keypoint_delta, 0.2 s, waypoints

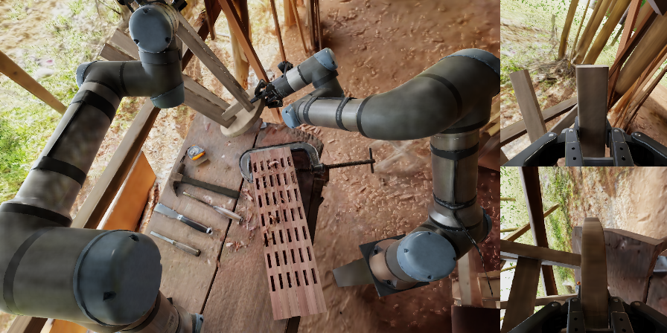R -43 813 667, -80 61 -2, 60 78 -19, 28. L -266 455 694, -20 48 85, 82 -39 41, 33. Camera 958, -7 90 44, 100 8 0

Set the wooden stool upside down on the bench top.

R439534503501492492464453504 L492502488456502489509473516
